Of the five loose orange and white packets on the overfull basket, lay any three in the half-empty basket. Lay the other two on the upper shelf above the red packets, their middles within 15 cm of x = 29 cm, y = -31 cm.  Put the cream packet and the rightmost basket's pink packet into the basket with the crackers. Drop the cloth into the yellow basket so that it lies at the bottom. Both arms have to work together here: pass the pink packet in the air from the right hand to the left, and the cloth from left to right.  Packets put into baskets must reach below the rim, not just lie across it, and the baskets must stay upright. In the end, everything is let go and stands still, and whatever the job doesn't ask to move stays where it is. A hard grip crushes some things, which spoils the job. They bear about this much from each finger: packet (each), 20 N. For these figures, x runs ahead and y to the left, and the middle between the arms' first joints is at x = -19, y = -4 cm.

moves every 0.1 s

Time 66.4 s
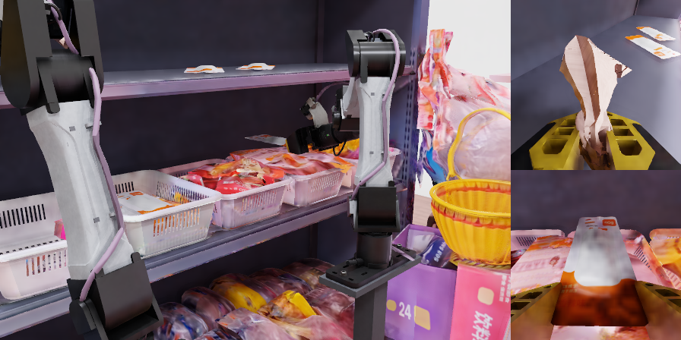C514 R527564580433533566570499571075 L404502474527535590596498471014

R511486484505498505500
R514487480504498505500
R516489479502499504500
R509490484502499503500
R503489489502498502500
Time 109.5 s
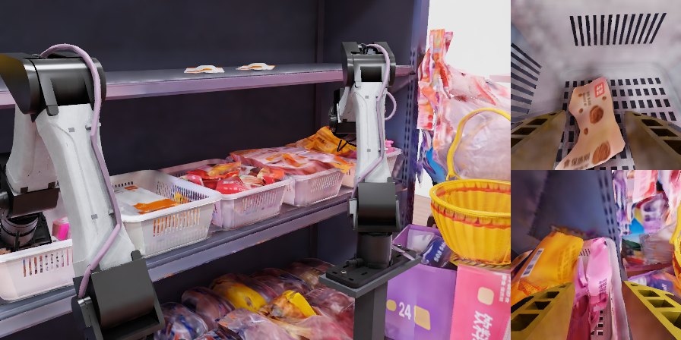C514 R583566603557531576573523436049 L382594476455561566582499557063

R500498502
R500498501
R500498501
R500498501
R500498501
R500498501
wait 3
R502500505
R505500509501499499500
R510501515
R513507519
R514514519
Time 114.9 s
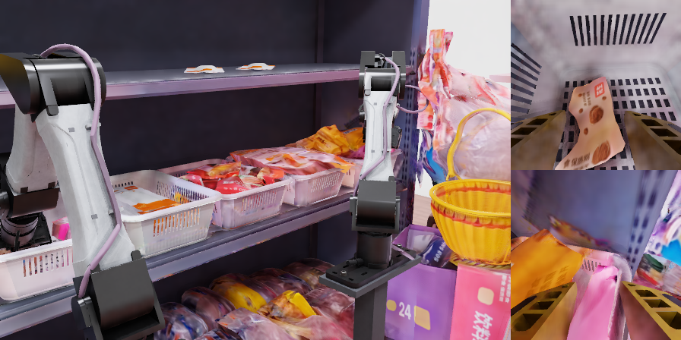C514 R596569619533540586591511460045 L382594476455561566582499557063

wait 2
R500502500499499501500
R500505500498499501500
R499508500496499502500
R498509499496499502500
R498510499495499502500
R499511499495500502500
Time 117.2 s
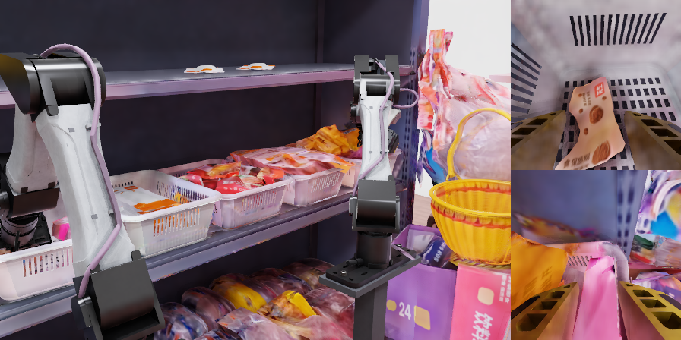C514 R596574620546551573577517439039 L382594476455561566582499557063

R501513495497503501495
R501513495497503501494
R501513495497503500494
R501513495497503500494
R501513495497503500494
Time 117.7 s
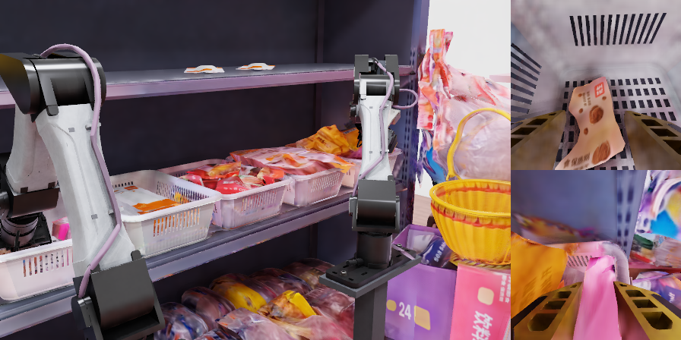C514 R596574620547551572577518438029 L382594476455561566582499557063

R501512495497503500494
R501512495497502500494
R501511495497501501494
R501511495497501501494
R501511495497500501494
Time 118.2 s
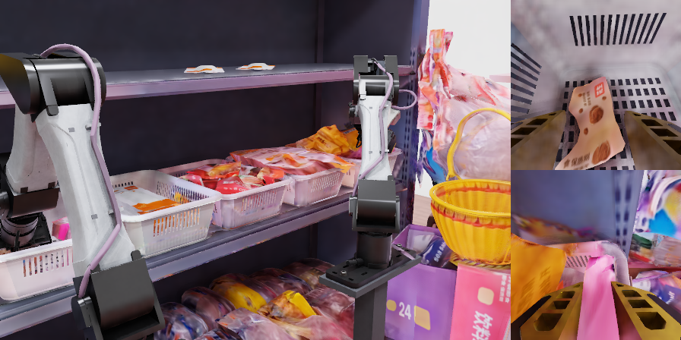C514 R596574620548550572575518437024 L382594476455561566582499557063

R500510496497500500495
R500510496497500500507
R499509496497500500500
R500509496496500500500
R499509496496500501500
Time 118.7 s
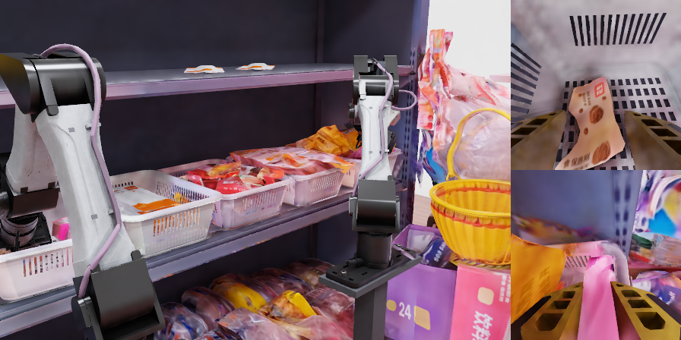C514 R596575620549550572575518437024 L382594476455561566582499557063

R499509496496499501500
R499509496496499501500
R499508497497499501500
R498507497497499501500
R498507498
R498505498498499500500
R499502499
R500500499499500500500
R501498500500500499500
R500496500
R501494500
R501494500
R501494499
R501494500
R501494500
R501494500
R501494500
R501494500
R501494500
R501492499
R501491499502500498500
R500490499503500497500
R500489499503500497500
R500488499503500497500
R501489499
R501489499
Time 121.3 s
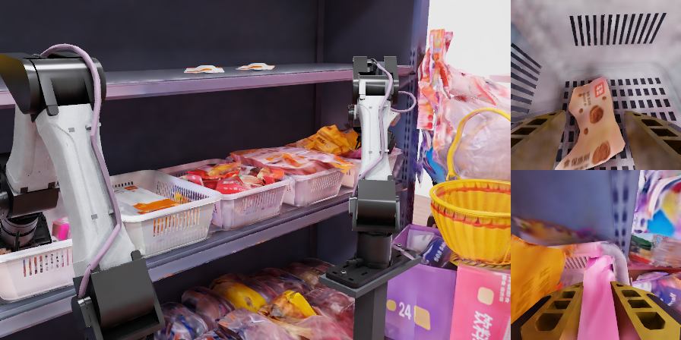C514 R596575620550548572575519436024 L382594476455561566582499557063

R501489499
R501489498
R501490498
R500490498
R500490499
R500489499
R500489499
R500489499
R500489499
R501489499
R501489499
R500489499
R500489499
R500489499
R501489499
R500489499
R500489499
R500485499
R501481499
R500481499
R500481499
R500481499
R501481499
R500481499
R500481499
R500481499
R501481499
R501477499
R500473499
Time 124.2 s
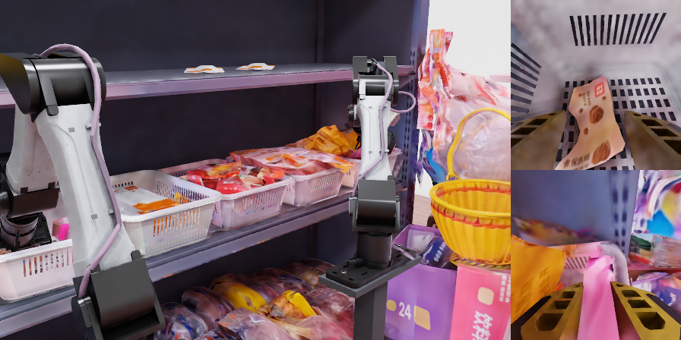C514 R596575619550547572575519436024 L382594476455561566582499557063

R500473499
R500474499
R500473499
R500473500
R500473500
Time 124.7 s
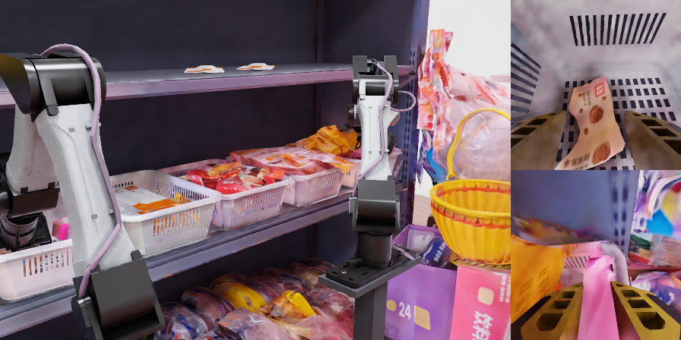C514 R596575619550548572575518436024 L382594476455561566582499557063

R501473500
R501474500503499498500
R501475502504499498500
R500477504505499499500
R500477506507499499500
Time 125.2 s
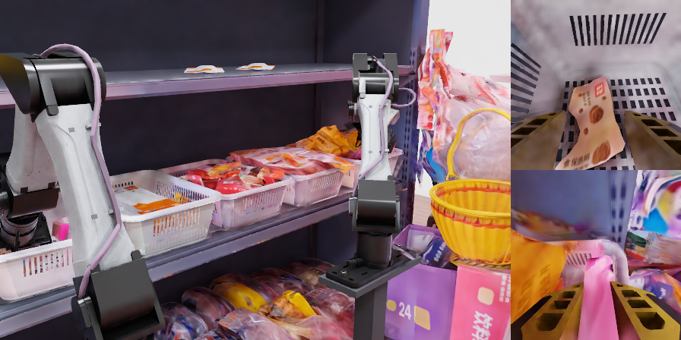C514 R596574617549552569576513436024 L382594476455561566582499557063

R501478507507500499500
R501479508508500499500
R501479507508500499500
R501480507507500499500
R501481507507500499500
R501484506506500499500
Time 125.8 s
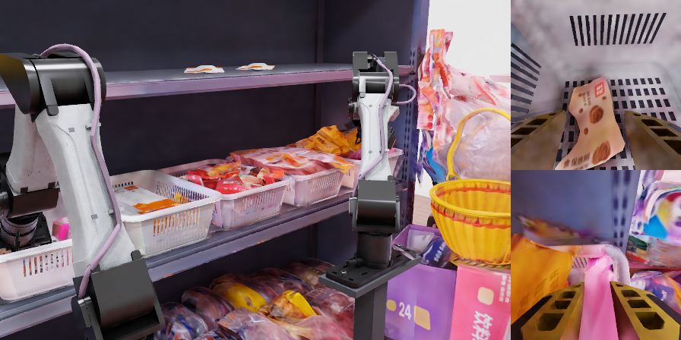C514 R595571618549550571576515437023 L382594476455561566582499557063

R501490505505501500500
R501494504503501500500
R501494504503501500500
R501493504505501499500
R502492504507500497500
R502489504510500495500
R502487503512500494500
